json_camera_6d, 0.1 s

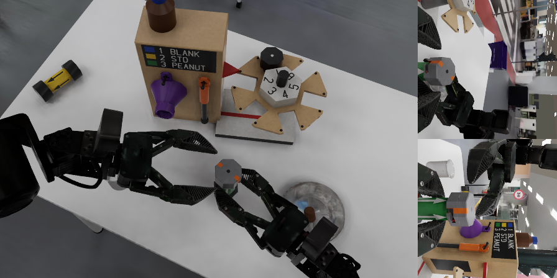R 29 75 728, -72 -62 32, 69 -65 31, 32. L 13 55 681, 96 13 25, -1 90 -43, 64. Camera 826, 0 -44 -90
{"right": {"position": [0.029, 0.075, 0.728], "rotation": [-0.019, -0.441, -0.897, 0.693, -0.653, 0.306], "gripper": 0.032}, "left": {"position": [0.013, 0.055, 0.681], "rotation": [0.285, -0.405, -0.869, -0.012, 0.905, -0.426], "gripper": 0.064}}

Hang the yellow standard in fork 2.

{"right": {"position": [0.031, 0.069, 0.733], "rotation": [-0.028, -0.444, -0.896, 0.734, -0.617, 0.283], "gripper": 0.020}, "left": {"position": [-0.006, 0.052, 0.677], "rotation": [0.293, -0.404, -0.867, -0.012, 0.905, -0.426], "gripper": 0.064}}
